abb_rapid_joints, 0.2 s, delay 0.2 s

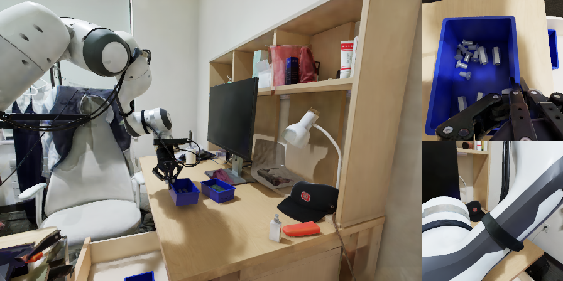R joints 5 41 31 -97 -45 96 -23, 524 175 71, -13 -62 -77, -98 20 1, 4. Camera 191 -551 390, 58 80 -16, 81 -59 2
MoveAbsJ [5.1,41.1,30.5,-97.3,-45.2,96.4,-22.7], vmax, fine, tool0;
g_MoveTo 4.0;

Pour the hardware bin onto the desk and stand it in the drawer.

MoveAbsJ [1.6,37.7,34.4,-92.7,-32.8,103.9,-19.1], vmax, fine, tool0;
g_MoveTo 0.0;
